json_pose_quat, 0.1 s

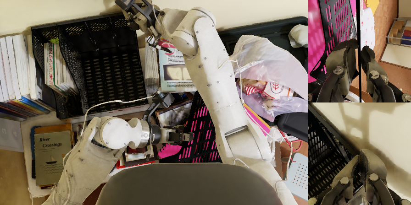R 627 84 314, 51 74 -45, 83 -57 1, 0. L 268 -95 221, -2 -87 -49, -20 -47 86, 3. Camera 188 11 1070, 21 -1 -98, -3 -100 0
{"right": {"position": [0.627, 0.084, 0.314], "rotation": [0.243, -0.752, -0.398, -0.466], "gripper": 0.000}, "left": {"position": [0.268, -0.095, 0.221], "rotation": [0.505, 0.857, -0.092, 0.044], "gripper": 0.003}}

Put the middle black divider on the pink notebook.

{"right": {"position": [0.626, 0.083, 0.311], "rotation": [0.242, -0.753, -0.399, -0.464]}, "left": {"position": [0.256, -0.128, 0.206], "rotation": [0.515, 0.851, -0.100, 0.001], "gripper": 0.000}}
